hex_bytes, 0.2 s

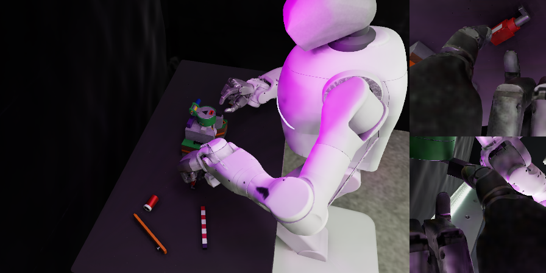R 70 802 918, -69 24 -68, 46 88 -15, 27, tips -49 -75 200, -46 -110 199, -28 -77 98, -6 -78 91, 12 -85 82. L -41 960 706, 0 100 -1, -98 0 19, 26, tips -47 79 196, -45 112 195, -26 79 99, -6 81 93, 13 87 83. Camera 994, 0 72 69, 100 0 0

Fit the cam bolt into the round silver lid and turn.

800800800800800800AE18008008008008008008008008008008008008008008008038027E7800800800B4F800800800800800800800800800800800800800800800
